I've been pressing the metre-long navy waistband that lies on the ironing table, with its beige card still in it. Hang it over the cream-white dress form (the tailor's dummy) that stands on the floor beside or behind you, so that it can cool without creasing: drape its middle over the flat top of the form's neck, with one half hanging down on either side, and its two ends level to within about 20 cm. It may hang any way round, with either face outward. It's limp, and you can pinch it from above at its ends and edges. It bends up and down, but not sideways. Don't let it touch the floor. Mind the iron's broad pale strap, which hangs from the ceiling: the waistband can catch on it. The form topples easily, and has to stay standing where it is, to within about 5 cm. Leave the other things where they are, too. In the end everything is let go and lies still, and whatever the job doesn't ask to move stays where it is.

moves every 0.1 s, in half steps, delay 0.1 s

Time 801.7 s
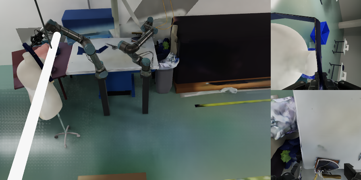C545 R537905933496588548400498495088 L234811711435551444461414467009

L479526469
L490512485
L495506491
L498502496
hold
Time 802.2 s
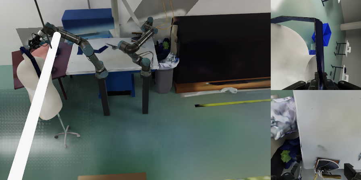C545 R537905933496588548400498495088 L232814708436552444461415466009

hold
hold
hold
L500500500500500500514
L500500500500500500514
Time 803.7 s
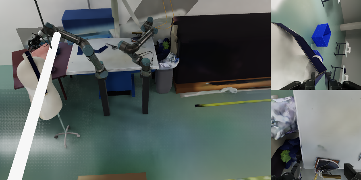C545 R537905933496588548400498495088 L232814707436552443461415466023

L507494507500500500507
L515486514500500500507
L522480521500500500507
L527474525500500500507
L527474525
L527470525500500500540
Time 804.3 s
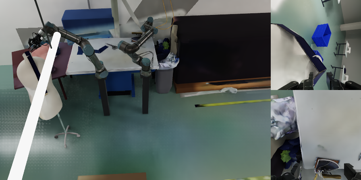C545 R537905933496588548400498495088 L234812709436552443461415466030

L527466525500502500540
L527462525500502500540
L527460525500502500540
L525460525500500500532
L525462525500500500516
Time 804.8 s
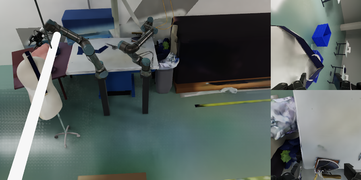C545 R537905933496588548400498495088 L238807713436552444460415466070

L520470520500500500505
L520468518500500500519
L518466518500500500514
L518462518500500500513
L520460520500500500513
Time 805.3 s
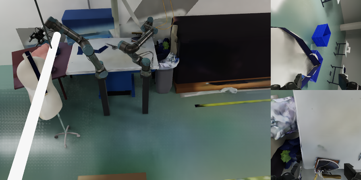C545 R537905933496588548400498495088 L242802716436552444460415466085

L520460520
L516468518
L513478514
L507488509
L504494504
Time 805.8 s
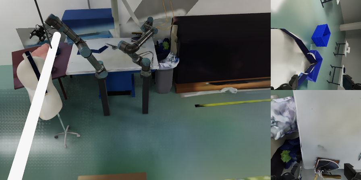C545 R537905933496588548400498495088 L244797718436552444461415466088

L502496502
hold
hold
hold
hold
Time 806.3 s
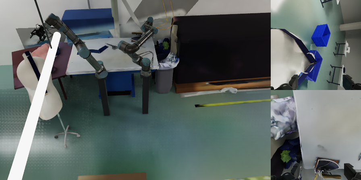C545 R537905933496588548400498495088 L244797718436552444461415466088

hold
hold
hold
hold
hold
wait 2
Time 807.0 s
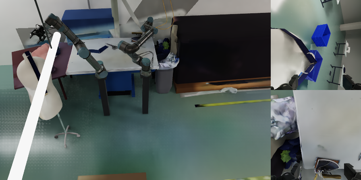C545 R537905933496588548400498495088 L244797718436552444460415466088

hold
hold
hold
hold
hold
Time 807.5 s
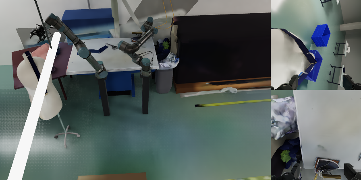C545 R537905933496588548400498495088 L244797718436552444461415466088

hold
hold
hold
hold
hold
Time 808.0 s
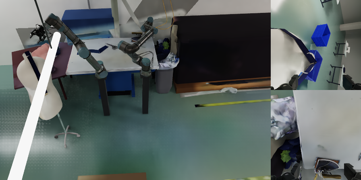C545 R537905933496588548400498495088 L244797718436552444461415466088

done
